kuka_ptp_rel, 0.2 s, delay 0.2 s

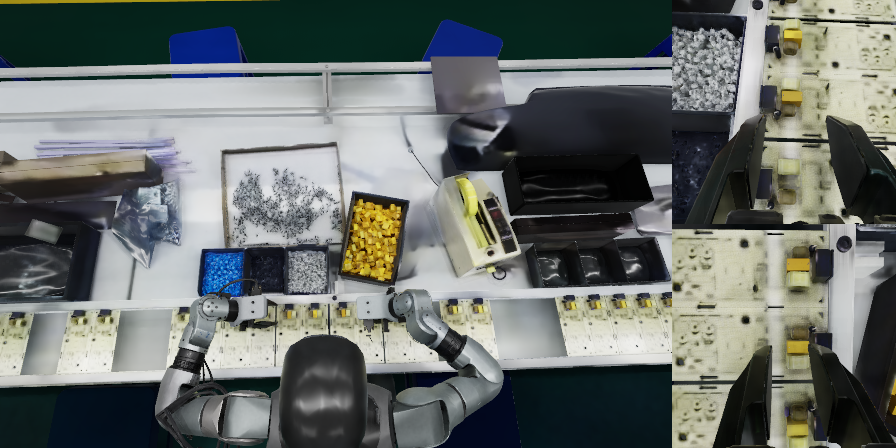R joints -35 -53 34 -31 -2 46 69, 203 -95 108, -2 44 -90, 100 4 0, 22. L joints -9 59 -5 -9 -15 7 -76, 198 145 111, 2 -75 -66, -100 -4 1, 38. Camera 78 3 1079, 34 -1 -94, 1 -100 1

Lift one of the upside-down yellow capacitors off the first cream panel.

R: PTP_REL {A1 -0.66, A2 0.74, A3 1.13, A4 0.86, A5 -0.82, A6 0.12, A7 -0.26}
R: GRIP(21.1)
L: GRIP(37.3)
